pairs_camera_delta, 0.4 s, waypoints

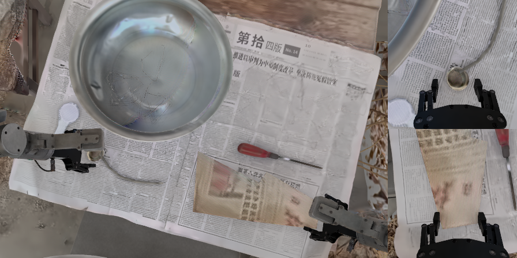R 271 192 1064, -49 -5 87, 38 -91 16, 61. L -244 52 1111, 45 11 88, 8 98 -16, 58. Camera 1137, 0 -17 -99

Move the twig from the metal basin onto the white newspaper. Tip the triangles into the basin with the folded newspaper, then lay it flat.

R: position x=-5 y=+6 z=+21 rotation rx=-0.6 ry=+0.3 rz=-0.5 grip=-16 | L: position x=+4 y=+3 z=+5 rotation rx=-0.1 ry=+0.1 rz=+0.2 grip=-1
